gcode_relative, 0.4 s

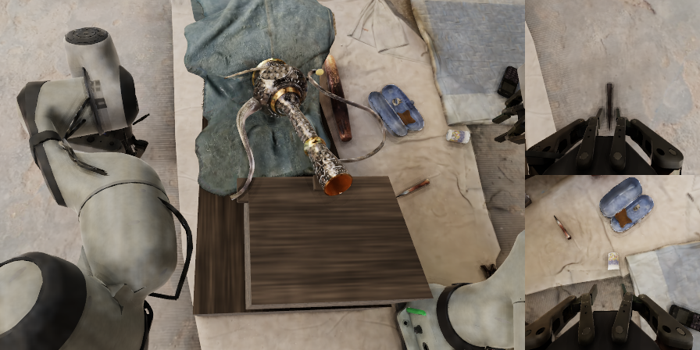R 437 -699 94, 2 21 -98, 98 -18 -2, 52. L 378 245 19, -24 6 -97, 23 97 0, 30. Camera -1 -2 885, 37 -10 -92, -4 -100 9

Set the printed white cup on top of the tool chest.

T1 G91 G1 X0.1 Y0.1 Z0.4 A0.0 B-0.1 C-0.1 S52.0
T2 G91 G1 X0.0 Y0.0 Z0.0 A0.0 B0.0 C0.0 S29.6
